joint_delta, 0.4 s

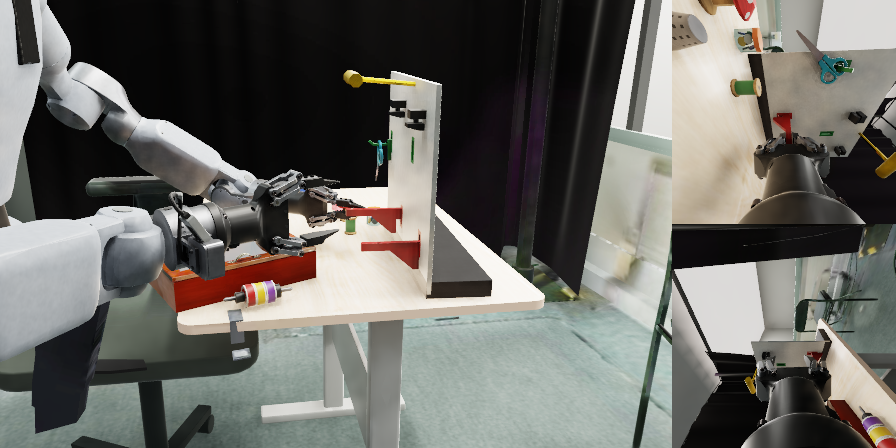R joints -50 57 -35 110 119 37 -12, 468 47 185, 90 44 0, 0 0 -100, 69. L joints 52 -39 3 -58 -125 33 42, 570 361 84, 83 -55 -1, 1 0 100, 14. Camera 350 -734 406, 15 94 -30, 99 -15 0

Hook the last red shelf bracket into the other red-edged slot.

R500500500500500500500501 L480512546503475488511486
